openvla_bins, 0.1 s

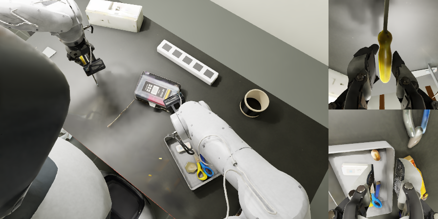R 102 68 927, 10 16 98, 88 -47 -1, 31. L -296 -179 966, 0 36 93, -85 49 -19, 18. Camera 961, 0 -35 -94

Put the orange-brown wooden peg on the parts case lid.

128 130 128 129 129 127 64 128 128 128 128 128 128 0
